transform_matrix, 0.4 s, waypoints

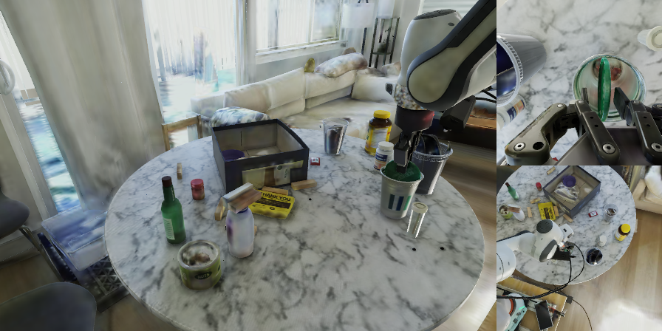R 415 -206 142, 4 -17 -98, -20 96 -18, 38. Camera 121 506 497, 70 -54 -46, -62 -79 -2
matrix: -0.979 -0.199 0.041 0.415 -0.203 0.964 -0.174 -0.206 -0.005 -0.179 -0.984 0.142; gripper: 0.038

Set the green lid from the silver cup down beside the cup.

matrix: -0.980 -0.197 0.029 0.408 -0.199 0.968 -0.155 -0.196 0.003 -0.157 -0.988 0.144
